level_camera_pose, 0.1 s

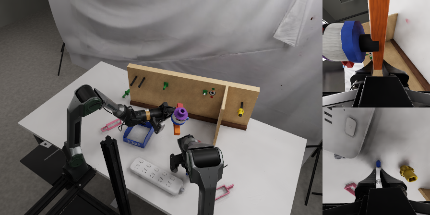R 146 999 590, 21 98 -1, 5 0 100, 12. L 66 845 829, 93 14 33, -22 95 22, 22. Camera 1018, 0 70 71, 100 0 0
R536750398521598499505500600012 L516711457593514533478595522022

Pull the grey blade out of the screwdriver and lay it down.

R536750398521598499505500600000 L516711457593514533478595522000
